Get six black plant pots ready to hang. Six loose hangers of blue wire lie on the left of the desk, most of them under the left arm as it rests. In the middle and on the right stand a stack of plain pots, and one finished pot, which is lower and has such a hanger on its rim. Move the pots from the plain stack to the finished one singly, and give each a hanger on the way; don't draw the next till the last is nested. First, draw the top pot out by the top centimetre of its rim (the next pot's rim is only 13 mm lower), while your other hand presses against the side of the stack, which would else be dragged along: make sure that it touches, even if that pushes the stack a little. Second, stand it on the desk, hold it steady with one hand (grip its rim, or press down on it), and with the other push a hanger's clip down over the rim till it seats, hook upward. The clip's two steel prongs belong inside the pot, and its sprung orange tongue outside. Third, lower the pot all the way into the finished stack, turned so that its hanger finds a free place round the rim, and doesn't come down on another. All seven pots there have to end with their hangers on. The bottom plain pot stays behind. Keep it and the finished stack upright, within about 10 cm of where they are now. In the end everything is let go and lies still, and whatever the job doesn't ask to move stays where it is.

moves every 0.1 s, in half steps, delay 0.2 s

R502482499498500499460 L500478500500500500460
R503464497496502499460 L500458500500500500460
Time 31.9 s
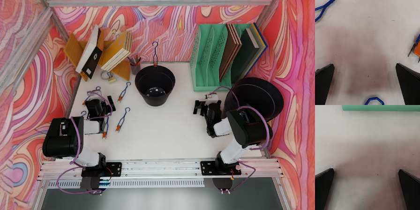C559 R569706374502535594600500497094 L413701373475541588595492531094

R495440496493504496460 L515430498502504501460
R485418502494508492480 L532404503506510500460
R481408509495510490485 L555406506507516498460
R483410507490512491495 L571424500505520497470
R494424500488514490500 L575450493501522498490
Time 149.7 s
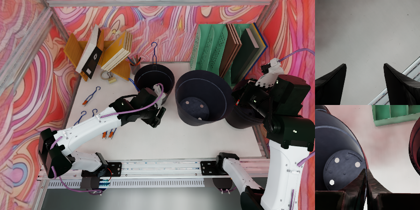C559 R570624338486547587596529499002 L492671333542582540581487443057

R490516533517500491500 L380542448469494533500
R482530532517496491500 L365544447466492536500
R489514530517500493500 L386538447472496531500
R490508533519502493500 L387538445468496530500
R492508533521502494500 L385538445466494531500
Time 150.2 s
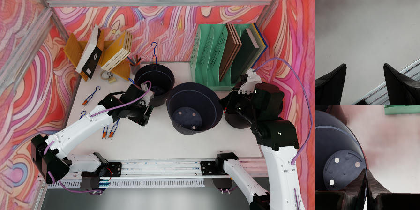C559 R563636338478551583596526510002 L476673334529588537588491453057

R486520531518500495500 L371540449463490533500
R487530530516500494500 L365538456458488536500
R491530531516502494500 L370538459454490536500
R495518532518504495500 L391534459455494532500
R499516531518506497500 L399534468451494531500
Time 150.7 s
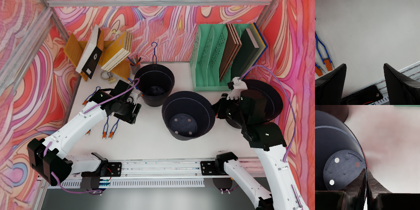C559 R558648338473552581596524517002 L459676335514595529594497465057

R500514534520506497500 L403530475452494529500
R505504533520508497500 L418522474457496525500
R506506529518508497500 L420530474454496522500
R508498529517510499500 L427532472454498520500
R510494530519510499500 L436526468459500517500
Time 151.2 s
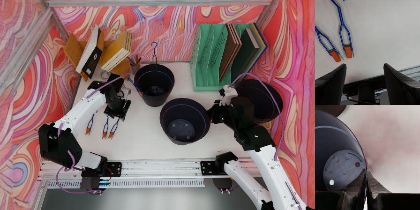C559 R556658337471554579596523519002 L445682340501599512597502474057

R510490528517510499500 L446532465462500516500
R510484528517510499500 L459530456465504513500
R510480528517510499500 L464528458468504509500
R510480528517510499500 L464526460470502510500
R510478528517510499500 L470516460475502507500
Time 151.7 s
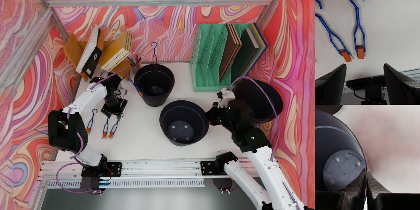C559 R556662337471554579595523519002 L439689343496600500597504477057

R510474528517510499500 L477514458477504506500
R510472528517510499500 L482514457479504506500
R510470528517510499500 L482518455479504506500
R510472528517510499500 L481522451477504506500
R510472528515510498500 L481526446475504505500
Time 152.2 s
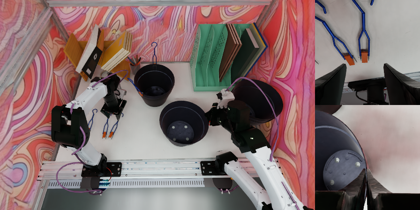C559 R556663337471554579595523519002 L437692345495600499597505478057

R510472528515510498500 L480528442473504507500
R510472528515510498500 L479524437473504507500
R510472528515510498500 L479518437473504507500
R510472528515510498500 L479512437474504505500
R509474526515510498500 L479508437475504505500
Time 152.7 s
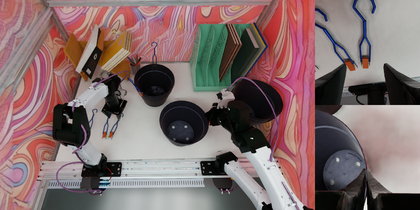C559 R556663338472554580596522519002 L437695346495600500597505478057

R506478521513508500500 L481508438474504505500
R504484514508504500500 L482508436473504507500
R503488509 L482508436473504507500
R502492507 L482508436473504507500
R501492504 L482508436473504507500
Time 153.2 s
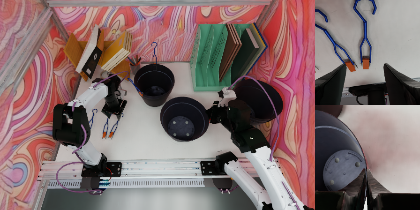C559 R557660340475550583596521517002 L437695347495600500597505478057

R501492504 L482508436473504507500
R501494504 L482508436473504507500
R501494504 L482506440475504505500
R501494504 L486500450480502504500
R501494504 L490496464485502502500
R501494504 L492494472489500503500
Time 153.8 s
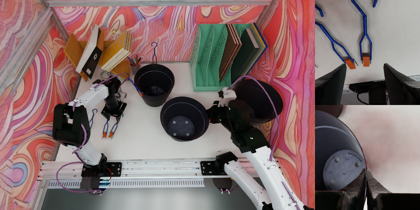C559 R557660340475549583596521517002 L436697342493600494597506476057

R501494504 L493494475489500501500
R501494502 L493494475489500501500
R501496502 L495494475489500501500
R501496502 L495494475489500501500
R499496502 L495494475489500501500
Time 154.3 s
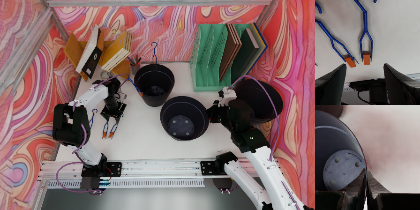C559 R557660341475549584596521517002 L435697342493600494597506476057

R502496501 L495494475489500501500
R500496500 L497494476489500501500
R500496500 L497494476489500501500
R500496500 L496496478491500502500
R500496500 L497496482494500500500
R500496500 L496496484494500500500
R500496500 L498496485494500500500
R500500500 L496508478487500502500
R500506500 L493518473480498504500
R500510500 L493530469475498507500
R501514498 L492536464471498508500
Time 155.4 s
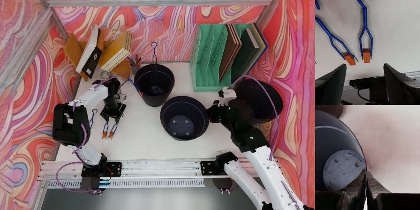C559 R557660341475549584596521517002 L435697341492599491597505476057

R501518498 L491534466475496507500
R501518496 L494532471479496506500
R501516496 L494528477486498504500
R501516496 L496528484493496504500
R501512498 L498520491
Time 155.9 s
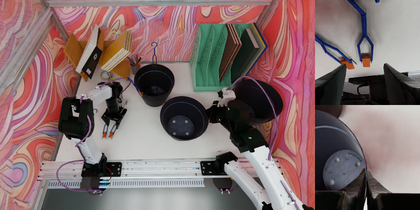C559 R557662341475549584596521517002 L434705337489597477597505475057

R501512498 L500518494
R501510498 L501516496
R501510496 L500514494
R501510496 L500514492
R501510496 L500514492
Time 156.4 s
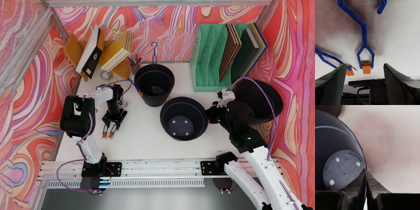C559 R557663341475548584596521517002 L434708337488597477597506475057

R501510496 L500514494
R501510496 L501516496
R501508496 L501512496
R501508496 L500508494
R501508496 L500504492
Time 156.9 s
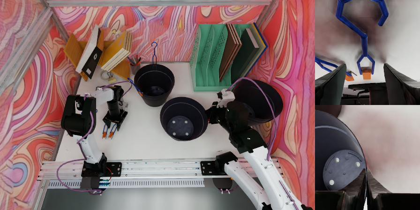C559 R557663341475548584596521517002 L434711337488597477597506475057

R501508496 L500504492
R501506498 L500504492
R501506498 L500504492
R501506498 L500504492
R501506498 L500504494
R501506498 L500504492
R501506498 L500504492
R501506498 L500504494
R501506498 L500504494
R501506498 L500504492
R501506498 L500504492
R501506498 L500504492
R501506498 L500504492
R501506498 L500504494
R501506498 L500504492
R501504498 L500504492
R501504498 L500504492
R501504498 L500504494
R501504498 L500504492
R501504498 L500504492
R501504498 L500504492
R501504498 L500504492
R501504498 L501502496498498499460
R501504498 L501498498500500500460
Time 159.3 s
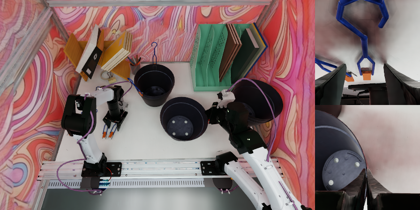C559 R557663341475547584596521517002 L434711337488597477597506475057

R501504498 L501498498500500500460
R501504498 L501498498500498500477
L501498498500500500478
L501498498500498500478
hold
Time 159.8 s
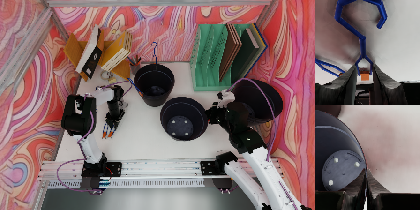C559 R557663341475548584596521517002 L434711337488597477597506475023

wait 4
R501500498 L501476496498500499490
R500498500 L501454496
L509426497504504493490
R500496500 L519402499511508484490
R498494499 L531394507523512473490
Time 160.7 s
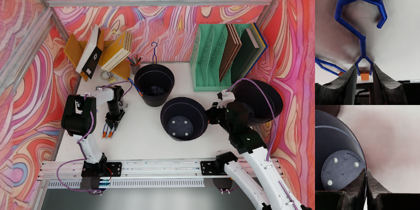C559 R557664341476548584596521516002 L434709336488596476597506475023

R498494499 L543398509529516467490
R498494499 L552412507532520462490
R498494499 L559424505533522460490
R498494499 L561430506536522456490
R498494499 L566436503536524456490
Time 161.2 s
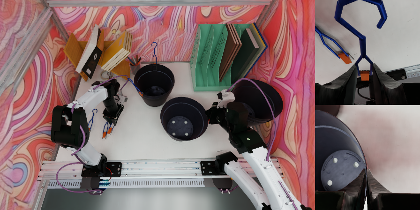C559 R558664341476548584597521516002 L438693338502600494595497469023

R498494499 L569440500537526455490
R498494499 L570444502538528455490
R498494499 L574446505538528455490
R498494499 L575444506541528454490
R499494498 L577442508543528454490
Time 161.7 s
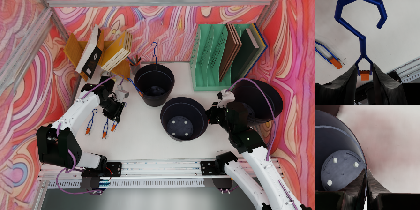C559 R557664341476548584597520516002 L446683337523596514589484458023

R499494498 L577440508543528454490
R500492500 L577436508545530453490
R500492500 L579434509545530453490
R500492500 L577432506545532453490
R498492499 L579428507545532453490
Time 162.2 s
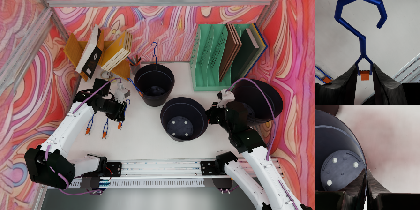C559 R558664341476549584597520516002 L455674337545584530579477444023

R498492499 L579424507547532454490
R498492499 L579424507547534454490
R500492500 L578420504549534454490
R500492500 L577416502547534454490
R500492500 L575414499549534454490
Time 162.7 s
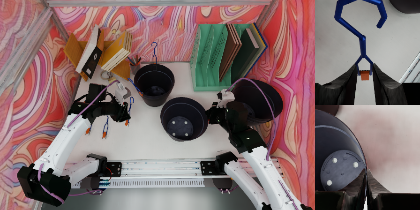C559 R558664341476549584597520516002 L465666336566564539566476429023

R498492499 L574410497547536454490
R500492500 L573408495547536454490
R500492500 L571404492549536454490
R500492500 L570404488549538456490
R498492499 L567402485551538457490
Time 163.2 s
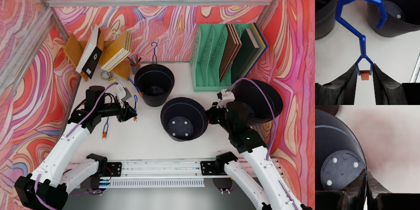C559 R558664341476549584597520516002 L474657336583539540549482415023

R498492499 L566400482551538457490
R498492499 L562404481550538459490
R498492499 L559406476549538460490
R498492499 L556410475548538464490
R500492500 L553426476543536469490
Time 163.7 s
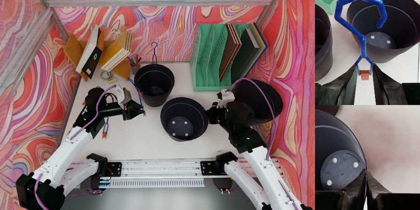C559 R558664341476549584597520516002 L483646334594512531531494405023

R500492500 L549440477538534472490
R500492500 L547464483528530477490
R500492500 L544482486520526483490
R500492500 L533488487514522488490
R498492499 L525494487509516492490
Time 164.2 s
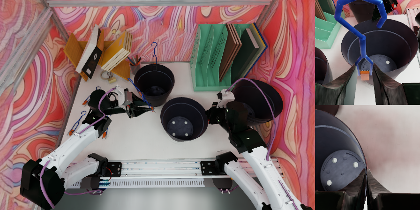C559 R558664341476549584597520516002 L491642333599496516516506401023

R498492499 L516496488504512495490
R498492499 L514502488501510498490
R500492500 L512506489498508499490
R500492500 L511506491498508499490
R500492500 L512506489498506499490
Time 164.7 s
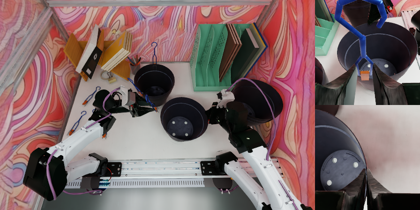C559 R558664341476549584597520516002 L494643334599495511512506401023

R500492500 L511506491498506499490
R498492499 L511506491498506499490
R498492499 L511506493498506499490
R498490499 L511508493498506499490
R500492500 L511504491500506500490
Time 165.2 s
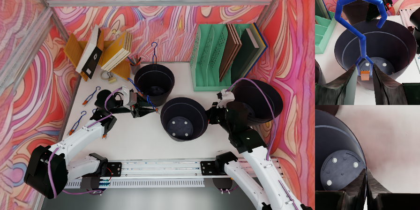C559 R558664341476549584597520516002 L494645334599496511511504401023

R500492500 L509500490501506498490
R498490499 L509494490502506499490
R498490499 L507494492502506499490
R498490499 L507494492503506497490
R499490502 L507494492503506497490
R498490501 L507494492503506497490
R499490502 L507494490502506499490
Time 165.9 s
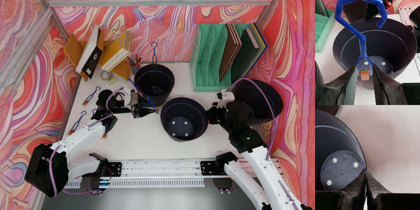C559 R558664341476549584597520516002 L495647334599497510510503401023

R498490501 L507494490502506499490
R499490502 L507494492
R498490501 L505494491
R499490502 L505494491
R499490502 L504494493
R499490502 L504494493
R498490501 L504494493
R498490501 L506494493
R498490501 L506494493
R499490502 L504494493
R499490502 L504494495
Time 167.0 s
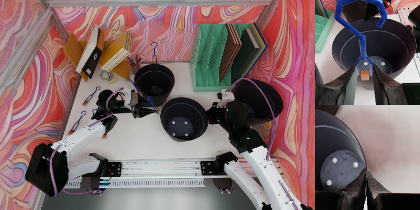C559 R558664341476550583597520516002 L495647333600497509509503400023

R499490502 L504494495
R498490501 L504494495
R498490501 L504494495
R499490502 L504494495
R499490502 L503494497
R499490502 L502494499
R498490501 L502494501
R498490501 L502494501
R498490501 L502494501
R499490502 L505496497
R499490502 L506500493501502498490
R499490502 L509502492498504499490
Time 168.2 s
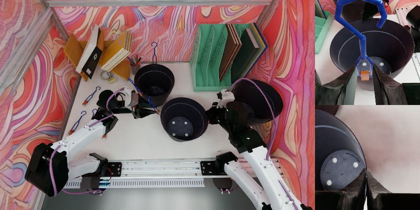C559 R558664341476550583597520516001 L496647332600497507508503400023

R498490501 L510506495
R499490502 L509510498
R499490502 L508512500496502501490
R499490502 L505512504495500503490
R498490501 L505516504495500503490
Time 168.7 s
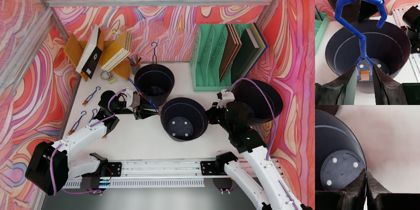C559 R558665341476550583597520516001 L498647331600496504505503400023

R498490501 L505516504495500503490
R498490501 L505518506493500504490
R498490501 L504520507493500504490
R498490501 L505520506493500504490
R499490502 L505520506493500504490
